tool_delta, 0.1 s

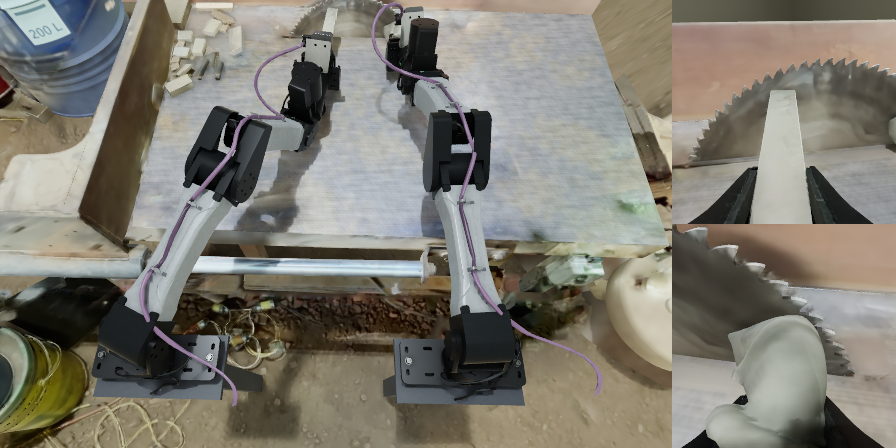R 161 698 811, -12 36 92, 99 0 13, 33. L -25 654 740, 17 -3 98, 99 1 -17, 23. Camera 726, 0 91 41, 100 0 0

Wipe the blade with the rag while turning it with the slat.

R500500500500500500467 L534501513497503499477
